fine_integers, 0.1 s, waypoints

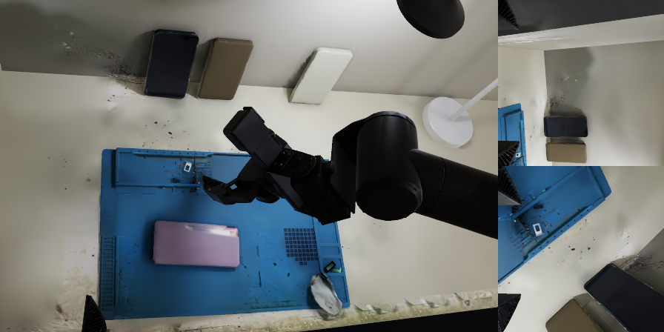R 487 -60 94, 51 25 -82, 71 -66 24, 91. L 272 224 238, 96 -14 -23, -14 -99 0, 108. Camera 160 199 846, 36 -35 -87, -13 -94 32
48678,-6037,9395,-27049,-12951,-9340,9131,27227,22403,23761,23904,-1636,18890,10800

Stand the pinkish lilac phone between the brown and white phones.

45340,-4777,9431,-26416,-15647,-6763,9156,27228,22403,23761,23904,-1636,18890,10800
